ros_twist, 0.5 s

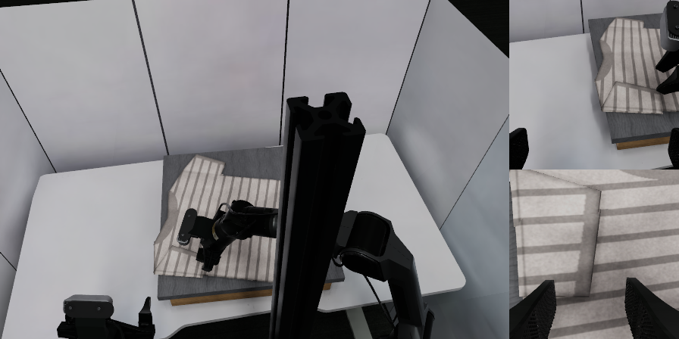R 285 105 153, 28 39 -88, 92 -36 14, 48. L 111 269 285, 87 -16 -46, -19 -98 -2, 99. Camera -258 74 1049, 65 -11 -75, -17 -99 0

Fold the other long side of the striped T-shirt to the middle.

right_twist: {linear: {x: 0.009, y: 0.022, z: -0.022}, angular: {x: 0.02, y: -0.02, z: -0.12}}
right_gripper: {position: 0.034}
left_twist: {linear: {x: 0.000, y: 0.000, z: 0.000}, angular: {x: 0.00, y: 0.00, z: 0.00}}
left_gripper: {position: 0.099}
